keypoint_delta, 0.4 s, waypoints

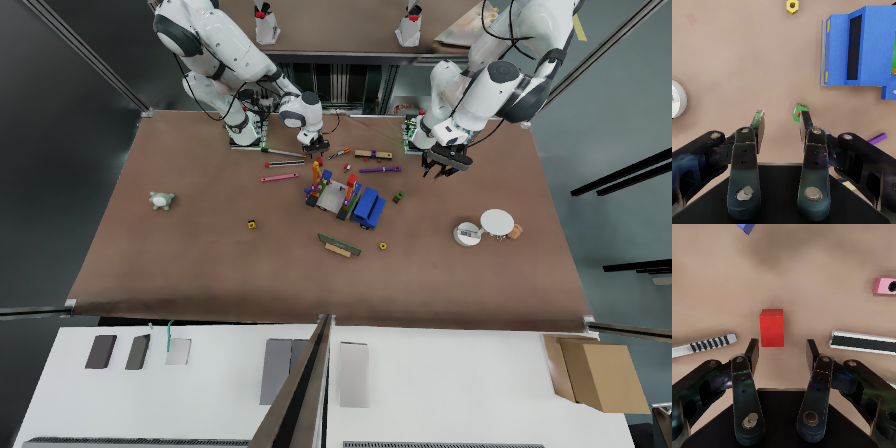R -106 980 720, -2 100 -2, -98 -3 -22, 50. L 352 687 419, -8 98 -19, -90 0 44, 32. Camera 1053, 0 95 31, 100 0 0

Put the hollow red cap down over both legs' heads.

R509506503500499501509502504 L500500500
